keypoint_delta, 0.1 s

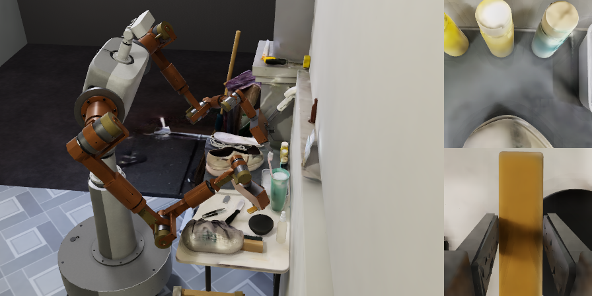R 135 1215 1381, 29 93 23, 62 0 -79, 22. L 219 1177 1751, 52 85 -6, -10 -1 -100, 84. Camera 1300, 0 56 83, 100 0 0

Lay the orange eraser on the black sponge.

R502495487519500478490500511 L495481525498499497503499497
